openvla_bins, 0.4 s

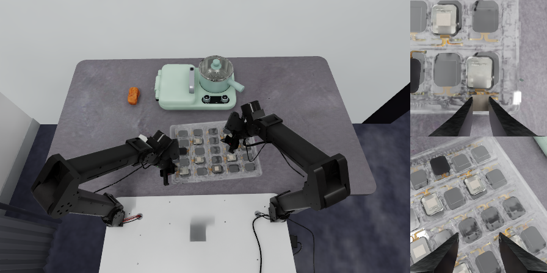R 79 -1 903, -58 18 79, 37 -81 45, 40. L -123 130 910, 39 39 83, 13 87 -47, 16. Camera 916, 2 -48 -88

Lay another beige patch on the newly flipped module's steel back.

128 128 128 128 128 128 116 133 129 131 128 129 131 27
